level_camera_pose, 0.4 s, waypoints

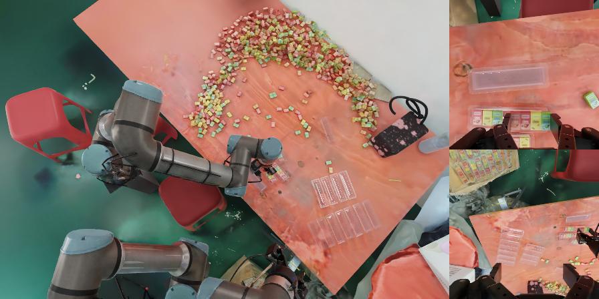R 196 908 -121, 39 88 27, -56 -1 83, 88. L 166 1290 239, 0 100 0, -59 0 81, 58. Camera 1329, 0 97 23, 100 0 0
R549727220539588527444499583088 L541822310500600500441500581058

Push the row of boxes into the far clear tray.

L544823309499600500443500582019
